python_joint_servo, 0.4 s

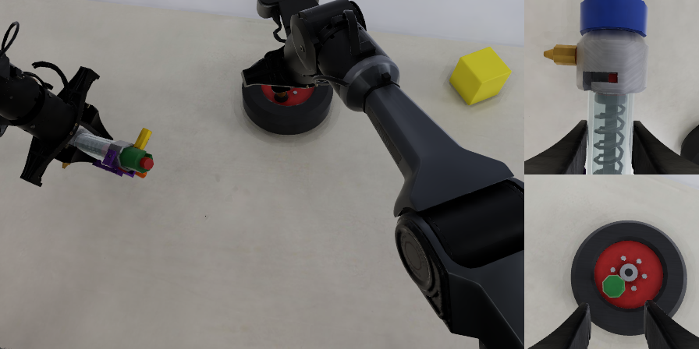R joints 31 129 -112 -1 46 4, 504 -35 136, 46 23 -86, 44 -90 -1, 40. L joints 3 106 -65 -28 48 -50, 366 226 97, 17 -34 -92, 92 -28 27, 30. Camera 10 -61 722, 48 7 -87, 14 -99 0
right.servo_j([0.540, 2.251, -1.954, -0.026, 0.806, 0.065])
right.gripper.move(0.040)
left.servo_j([0.061, 1.845, -1.143, -0.491, 0.842, -0.880])
left.gripper.move(0.030)

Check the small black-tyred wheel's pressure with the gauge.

right.servo_j([0.542, 2.345, -2.036, -0.019, 0.799, 0.036])
right.gripper.move(0.041)
left.gripper.move(0.000)
